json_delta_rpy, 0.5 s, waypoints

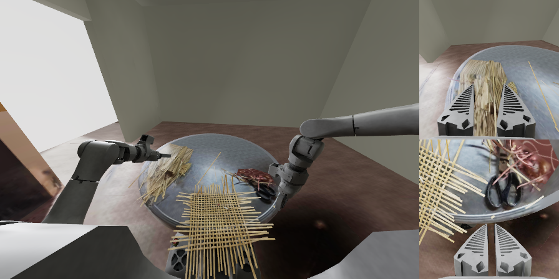R 131 -320 41, -1 -1 -100, 54 -84 0, 19. L 394 325 150, 79 -17 -59, -20 -98 0, 80. Base. Camera -243 25 592, 89 1 -46, 1 -100 1

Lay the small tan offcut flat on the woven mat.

{"right": {"position": {"x": 6.4, "y": -5.1, "z": 3.3}, "grip": 0.17}, "left": {"position": {"x": 0.2, "y": 0.3, "z": -0.1}, "rotation": {"roll": -0.1, "pitch": 0.2, "yaw": 0.1}, "grip": 0.67}}
